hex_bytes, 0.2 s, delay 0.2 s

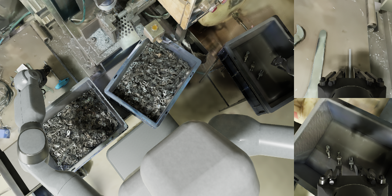R 594 1061 364, 9 95 30, 88 6 -47, 34. L -518 1217 395, -10 87 48, 73 -27 63, 21. Camera 1252, 0 98 19, 100 0 0

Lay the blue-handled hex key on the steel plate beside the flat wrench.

8008008008008008009C98268246D581380B806B12
